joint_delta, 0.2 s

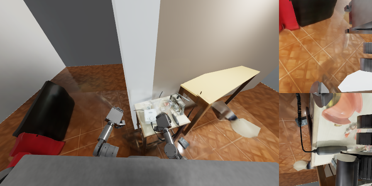R joints -107 117 -123 71 39 33 73, 458 -186 56, 19 -43 -88, -92 23 -31, 59, tips -59 -59 141, -75 -126 141, -51 -145 140, -5 -90 64. L joints -61 -115 -77 102 -135 -1 18, 430 229 154, -3 34 -94, 97 24 6, 75, tips -58 70 137, -72 151 129, -53 183 130, -11 105 32. Torso joints 32. Base. Camera 58 -1 807, 73 5 -68, 3 -100 -3

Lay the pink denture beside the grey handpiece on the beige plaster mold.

R472519509563504451453504i500500500m500500500r500500500 L500500500500500500500501t500501500i500500500m500499500r500500500 B500500500
